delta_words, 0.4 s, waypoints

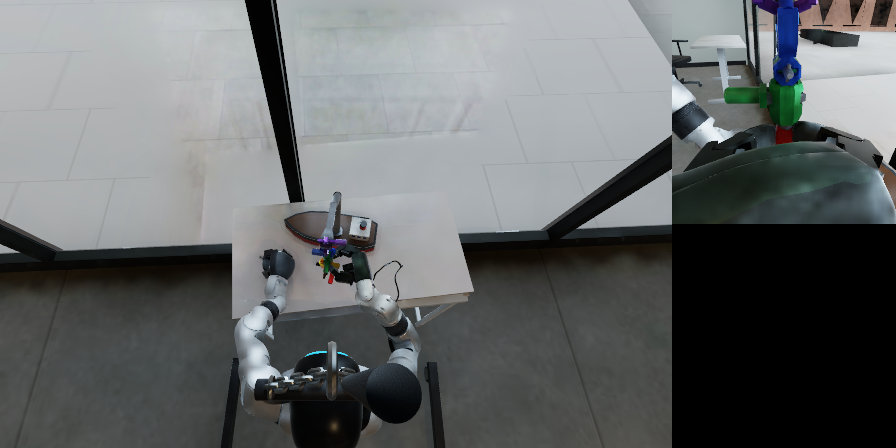R -8 872 293, -96 12 23, 23 -2 97, 12, tips -28 77 130, -23 90 127, -57 44 58. L -203 1080 357, -52 79 33, 56 2 83, 27, tips 23 59 122, 23 90 125, 50 34 46. Camera 1100, 1 91 42, 100 -1 0

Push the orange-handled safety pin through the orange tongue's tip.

R tipaway 0 close 12t500500500i500500500 L left 2 down 7 near 1 tipnear 1 close 18t498507498i499496499
